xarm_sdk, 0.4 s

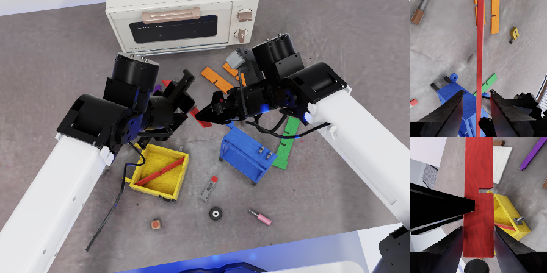R 402 -22 198, 7 82 -56, 35 -55 -76, 31. L 415 10 204, 33 -55 -77, 43 -64 64, 27. Camera 153 10 764, 34 -4 -94, -14 -99 0
right.set_servo_cartesian([402.2, -21.8, 198.4, -126.4, -19.2, 8.5])
right.set_gripper_position(301)
left.set_servo_cartesian([415.3, 10.4, 203.6, 140.5, 1.4, 32.5])
left.set_gripper_position(263)

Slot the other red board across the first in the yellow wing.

right.set_servo_cartesian([402.3, -21.8, 198.3, -126.4, -19.2, 8.5])
right.set_gripper_position(182)
left.set_servo_cartesian([417.5, 10.4, 203.7, 140.6, 0.7, 32.6])
left.set_gripper_position(0)
